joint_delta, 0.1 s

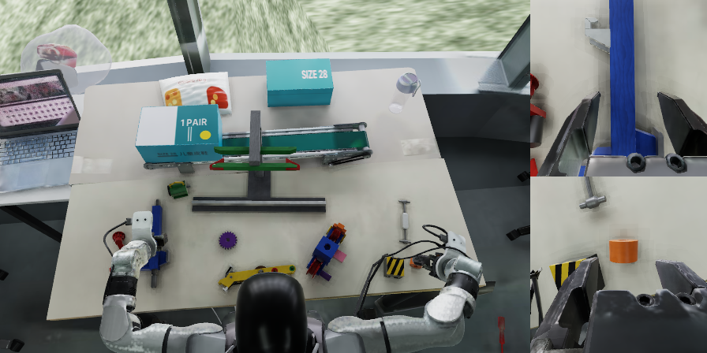R joints -38 -99 60 36 101 50 35, 195 -404 52, 33 14 -93, -36 -90 -26, 51. L joints -28 85 -19 11 -86 54 3, 300 325 38, 50 1 -86, 4 -100 1, 51. Camera -30 8 1063, 45 0 -90, -3 -100 -2

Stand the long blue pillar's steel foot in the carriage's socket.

R500500500500500500500501 L484494494528518500501499
